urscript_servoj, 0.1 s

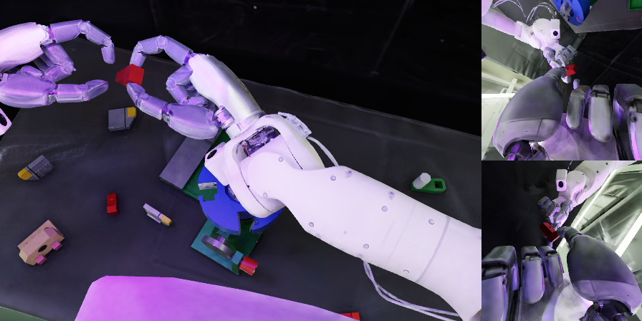R joints 87 -19 -8 89 -41 -33 10, 445 204 368, -12 99 -2, -99 -12 -9, 19, tips -42 -80 197, -40 -106 198, -21 -75 99, -2 -79 92, 15 -87 82. L joints 76 -89 13 106 -54 7 17, 447 246 362, 14 -87 -47, 99 10 10, 27, tips -46 79 197, -44 114 198, -20 75 102, 0 77 96, 19 83 84. Camera 187 3 796, 38 9 -92, 24 -97 0
servoj([1.5221, -0.3303, -0.1331, 1.5561, -0.7117, -0.5684, 0.1742]) # right
rq_move(204) # right
set_thumb([-0.042, -0.080, 0.197]) # right
set_index([-0.040, -0.106, 0.198]) # right
set_middle([-0.021, -0.075, 0.099]) # right
set_ring([-0.002, -0.079, 0.092]) # right
set_little([0.015, -0.087, 0.082]) # right
servoj([1.3251, -1.5589, 0.2310, 1.8576, -0.9386, 0.1257, 0.3010]) # left
rq_move(183) # left
set_thumb([-0.046, 0.079, 0.197]) # left
set_index([-0.044, 0.114, 0.198]) # left
set_middle([-0.020, 0.075, 0.102]) # left
set_ring([0.000, 0.077, 0.096]) # left
set_little([0.019, 0.083, 0.084]) # left

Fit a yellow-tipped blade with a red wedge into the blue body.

rq_move(255) # right
servoj([1.3302, -1.5823, 0.2361, 1.8407, -0.9709, 0.1596, 0.3301]) # left
rq_move(176) # left
set_thumb([-0.046, 0.080, 0.197]) # left
set_index([-0.044, 0.114, 0.197]) # left
set_ring([0.000, 0.077, 0.095]) # left
